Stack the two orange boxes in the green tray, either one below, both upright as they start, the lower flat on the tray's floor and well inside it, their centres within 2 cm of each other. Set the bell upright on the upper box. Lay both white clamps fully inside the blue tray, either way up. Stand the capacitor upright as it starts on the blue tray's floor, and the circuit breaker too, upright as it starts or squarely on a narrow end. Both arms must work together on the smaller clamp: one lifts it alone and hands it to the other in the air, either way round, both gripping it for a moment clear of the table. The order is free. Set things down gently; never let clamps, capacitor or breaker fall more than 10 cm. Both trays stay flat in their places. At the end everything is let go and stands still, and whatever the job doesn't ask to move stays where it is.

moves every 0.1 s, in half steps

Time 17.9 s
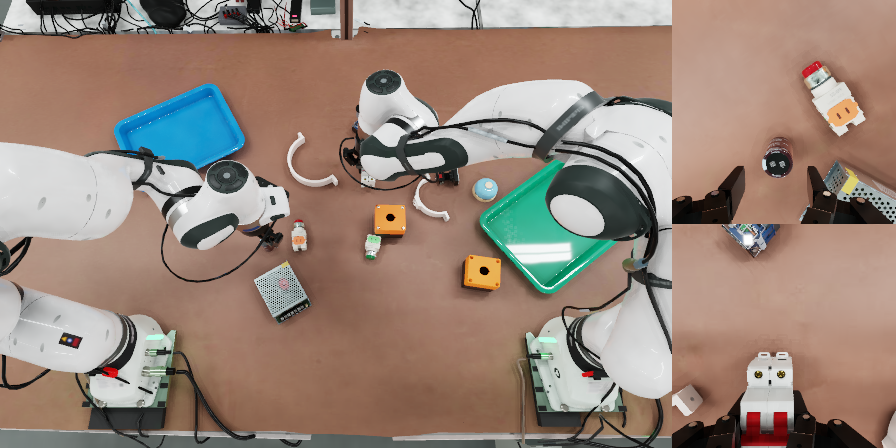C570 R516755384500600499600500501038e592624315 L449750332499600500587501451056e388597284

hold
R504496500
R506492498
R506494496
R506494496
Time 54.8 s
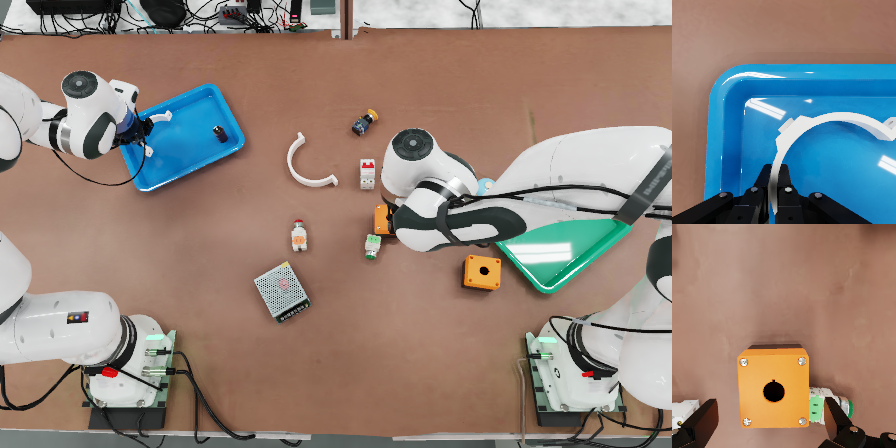C570 R531744347500600500498500400089e604603289 L352759410488597521587500549008e365612319

hold
hold
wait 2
R502508498 L500510500500496502492
R502518500 L502520502
R502538500 L502520502
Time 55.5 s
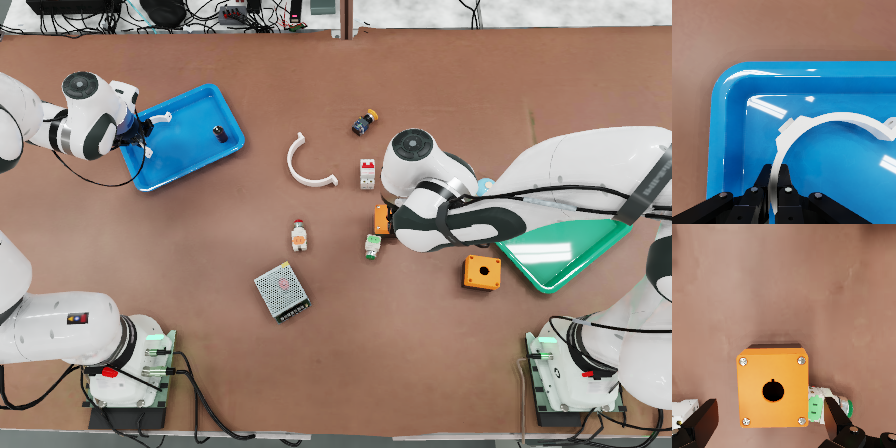C570 R530745347499600500498500400089e603604289 L352759409487597520587501549008e366612319

R502554500 L504520504
R502562500 L502520506
R502552498 L500520508
R502544500 L498520508
R500536500 L500520508
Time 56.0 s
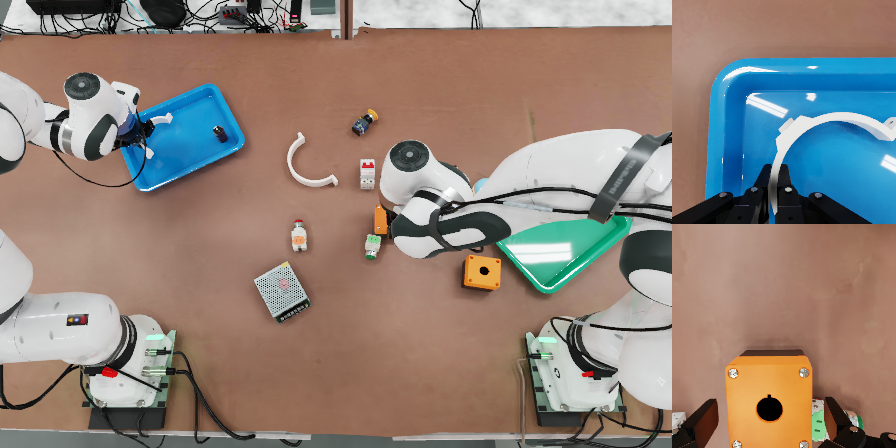C570 R531753347500600501498501400089e599606292 L352760408487597520587502549008e366612319

R500530502 L500522508
R500528502 L500522508
R500528502 L500520510
R498528502 L500516510
R498528502 L498508512
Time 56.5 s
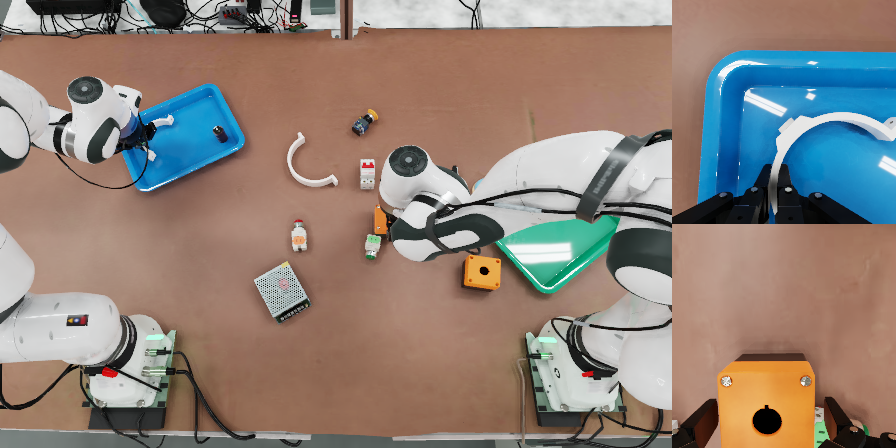C570 R531757347500600501499501400089e596608293 L353763408487597520586501551008e367613321

R498524502 L496502512
R498518502 L496496508
R498512502 L498496504
R498508504
R496508504
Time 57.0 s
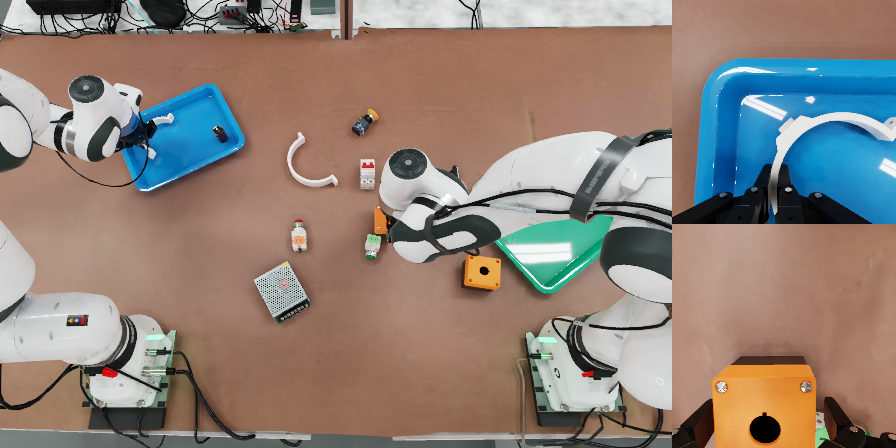C570 R531759346500600501499501400089e595609294 L352763410487597521586501551008e366614322

R496506502 L500498496
R496506502 L500498496
R498504500 L500498496
L500498496
L500498496
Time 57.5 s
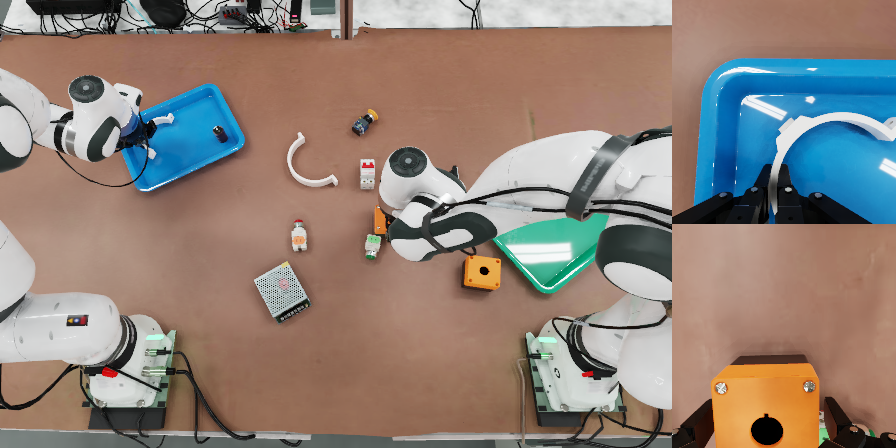C570 R531760347499600500497500400089e595610294 L352763410487597521586501551008e366614322

L500498496
L500498496
hold
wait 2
R500498500500500500482 L500498498500498500516
R500498500500500500482 L500498498500498500516
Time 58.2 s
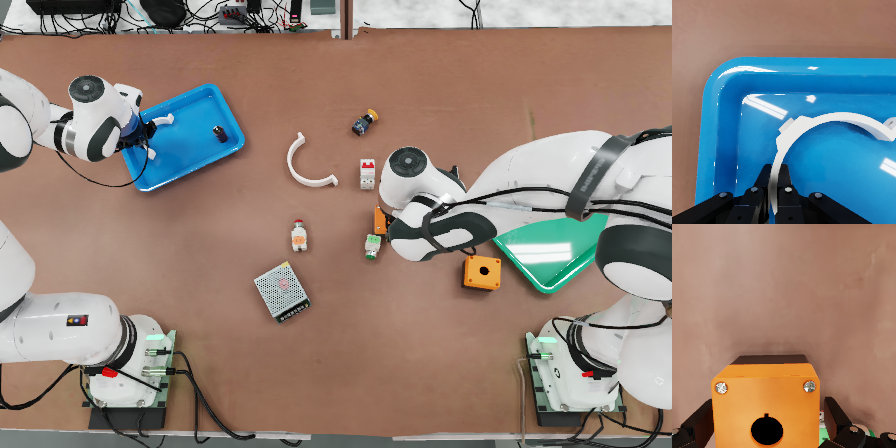C570 R531760347499600500498500400081e595610294 L352763410486597520586501551014e366614322

R500498500500500500482 L500498498500498500516
hold
hold
hold
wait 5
R502486500500500500460 L500486498
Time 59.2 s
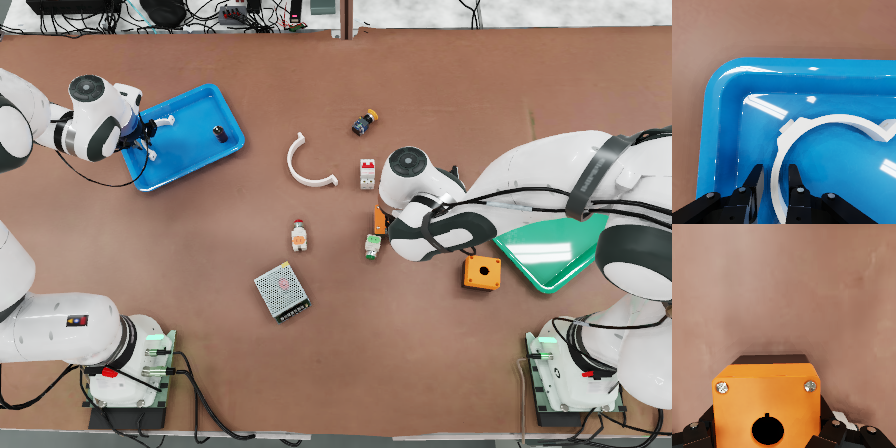C570 R530760347499600500498500400072e595609294 L352762410486597520586501552024e367614321

R502474500500500500460 L500474498
R508446500500500500460 L506448498
R514422500 L512428496
R542414502500494498490 L538426488500502494500
R568414504500490498490 L560430480498502492500
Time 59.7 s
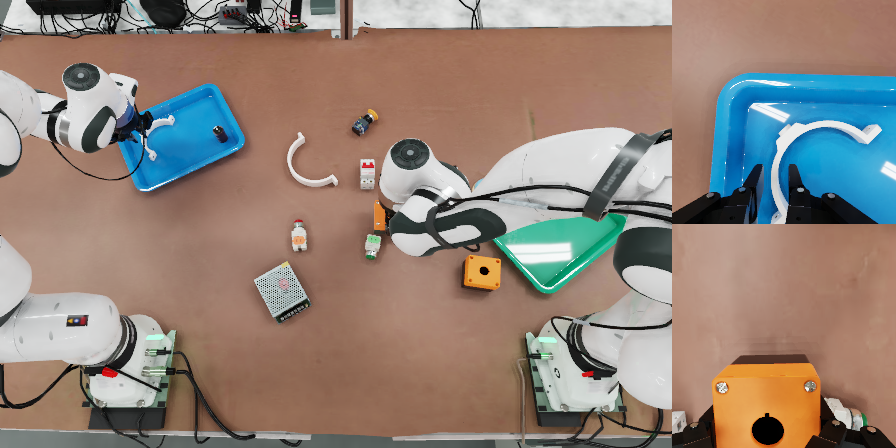C570 R530752348498600500499500400072e599606292 L354753411485597521585502552024e368609316

R596430504502486498490 L580448472498502490506
R612444502502486498490 L590462470496502488506
R616454498502484496490 L592472470496500488505
R618464498502484496490 L596482472496500488500
R616472498502482496490 L600488474496498490500
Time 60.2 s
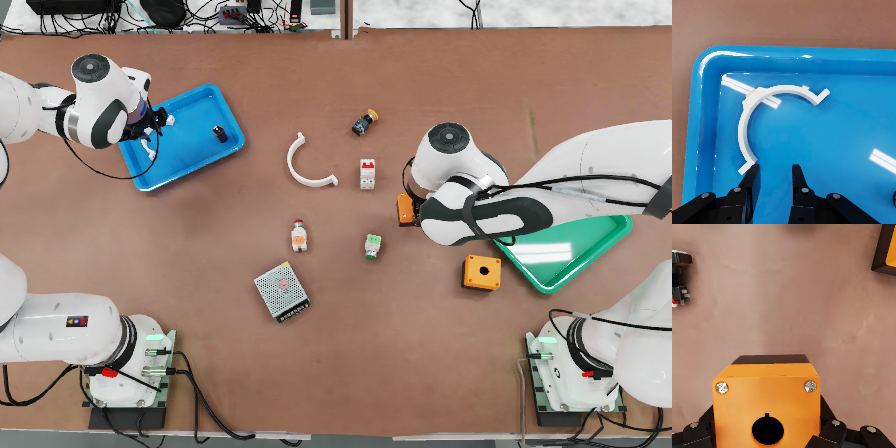C570 R547745350498600499507500400072e612600288 L369746406489598519586499552030e371604308

R614478500502482498490 L598494476496498490500
R612484500502482498490 L600496476494496490500
R612486502504482498490 L600496476494496490500
R608488502504482500490 L598496478494496490500
R606488502506482500490 L600496478496496490500
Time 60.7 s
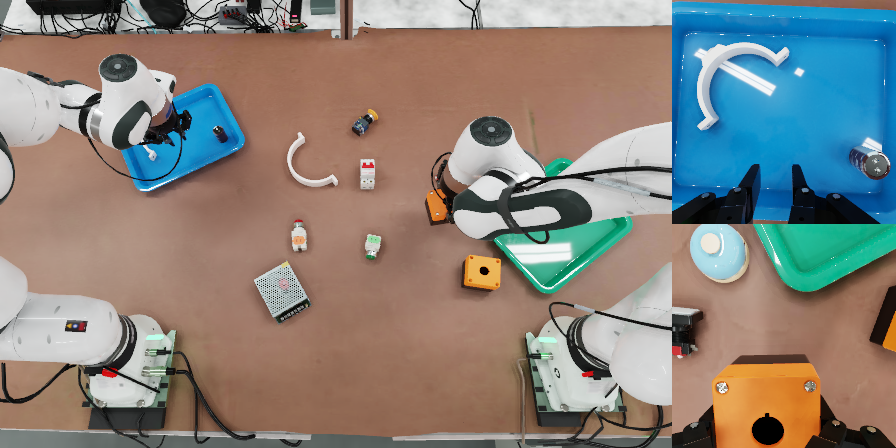C570 R566745352500600498518498402072e621597285 L387745402493598516585498553030e375603306

R606488502506482500490 L600496480494496490500
R604486500506482500490 L598496480494496490500
R602486498504482502490 L600496482494498492500
R602486498504482502490 L602494484494498492500
R600486498504482502490 L602494488494496492500
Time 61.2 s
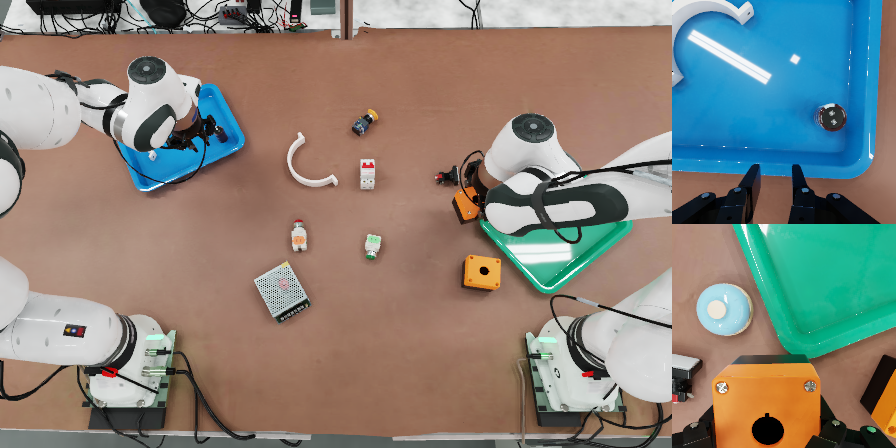C570 R584745353500600498528498404072e629596282 L404744397495599513585497553030e379603305

R600488498506482502490 L604494488494496492500
R600488498506482502490 L606494490494496492500
R598488496506482502490 L604496490492496492500
R598488496504482502490 L608500490492496492500
R596488496504482502490 L610502492490496492500
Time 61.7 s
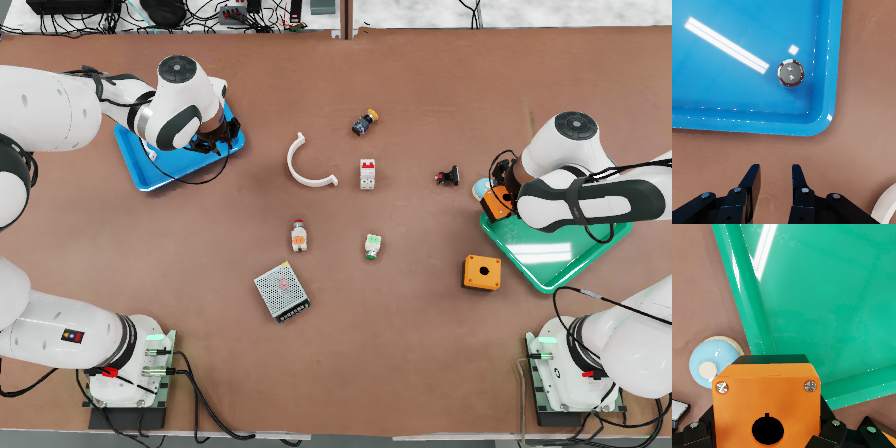C570 R601745354500600498537498407072e636595279 L419742393496599510584498554030e382603304

R594488496504484502490 L610506494490496492500
R594490494504484502490 L612512494490496492500
R594492492504482502490 L616516494490496490500
R592494492504482502490 L616518494490496490500
R590502492504482504490 L614526494488496492500
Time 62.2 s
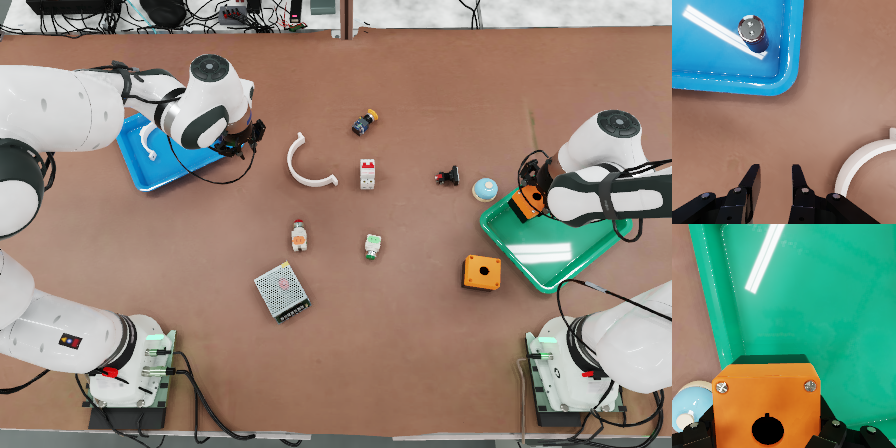C570 R621746355500600498547498412072e641595275 L437741389497600507583499556030e387604305

R586510494506484504490 L614532494488496492500
R580518494506484502490 L610542496488496492500
R572524494504486500490 L602548498490496492500
R562526496504488498490 L590550500490498494500
R554528498502488498490 L576546502490498494500
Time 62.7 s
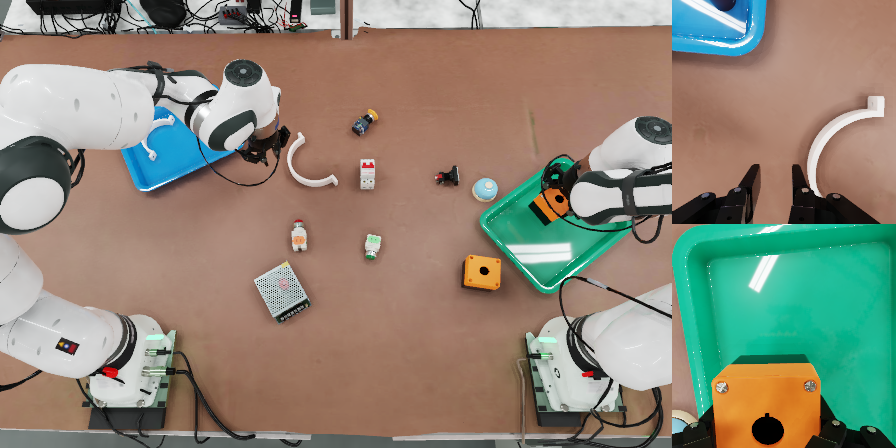C570 R634748355498600499553501415072e644595275 L451744386497600504582500557030e392608309

R546528500502490496490 L566540504492498494500
R534524498500494496490 L552532506494498494500
R526520500500496498490 L546528506494498496500
R522516502 L542524506494498496500
R522514504502496498490 L542524506494498496500
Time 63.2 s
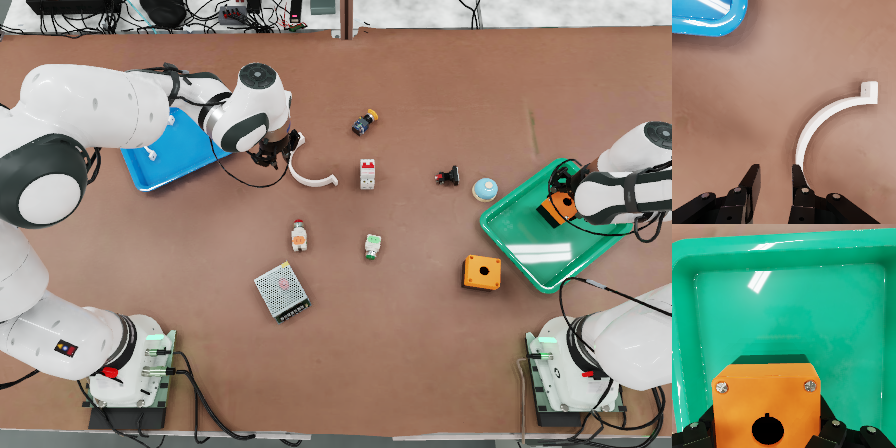C570 R641751354498600500557500418072e643596279 L457748385497600502582501557030e395611313

R522514504 L542526506494500496500
R520516504 L542528504494500496500
R520516504500496498490 L542528504496500496500
R514514504 L538526506496498496500
R510510504 L532522506496498496500
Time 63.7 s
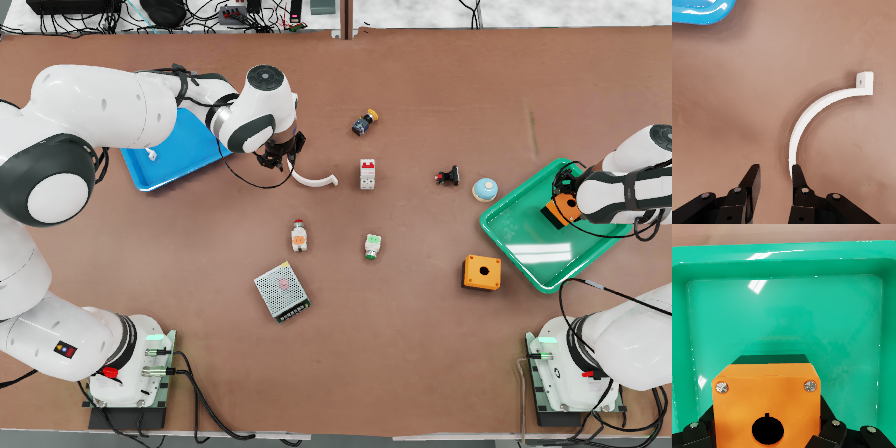C570 R644753354499600500559501419072e643596281 L460749384497600501582502558030e397613314

R506506506 L526520510496500496500
R504506508 L522518510
R504504508 L522518510
R504504508 L522518510
R504504506 L520518508
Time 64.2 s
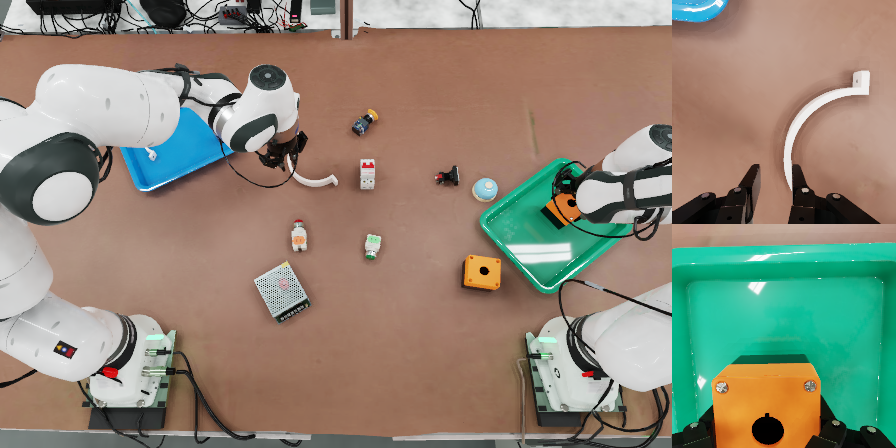C570 R644753354499600500559501419072e642596282 L462750385498600501582502558030e398614315

R502504504 L516514504
L510508502
hold
L498494500
L496492498
